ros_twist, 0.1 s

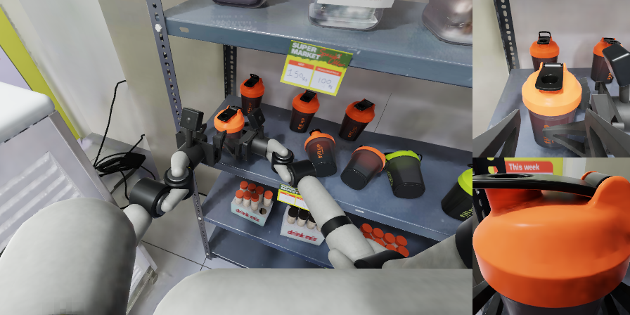R 615 75 67, 53 85 -5, 85 -53 0, 77. L 537 115 142, 89 -44 -6, -45 -90 -1, 58. Base. Camera 63 62 532, 70 -1 -72, 0 -100 1

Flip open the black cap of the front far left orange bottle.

right_twist: {linear: {x: -0.007, y: -0.005, z: -0.014}, angular: {x: 0.00, y: 0.00, z: 0.00}}
right_gripper: {position: 0.063}
left_twist: {linear: {x: 0.000, y: 0.000, z: 0.000}, angular: {x: 0.00, y: 0.00, z: 0.00}}
left_gripper: {position: 0.058}
cmd_vel: {linear: {x: 0.000, y: 0.000}, angular: {z: 0.00}}
